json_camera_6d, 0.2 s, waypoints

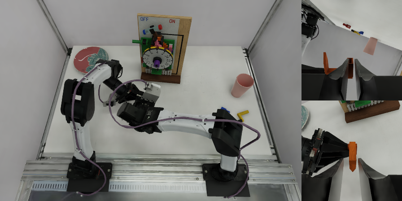R -32 -2 896, 9 -64 77, 94 30 14, 30. L -45 -14 965, 69 59 42, 8 -64 77, 12. Camera 962, -1 -50 -87
{"right": {"position": [-0.032, -0.002, 0.896], "rotation": [0.323, -0.710, -0.626, 0.942, 0.302, 0.144], "gripper": 0.030}, "left": {"position": [-0.045, -0.014, 0.965], "rotation": [-0.722, 0.494, 0.484, 0.076, -0.639, 0.766], "gripper": 0.012}}

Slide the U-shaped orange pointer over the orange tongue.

{"right": {"position": [-0.032, -0.001, 0.909], "rotation": [0.306, -0.728, -0.614, 0.950, 0.278, 0.143], "gripper": 0.030}, "left": {"position": [-0.045, -0.014, 0.965], "rotation": [-0.722, 0.494, 0.484, 0.076, -0.639, 0.766], "gripper": 0.000}}
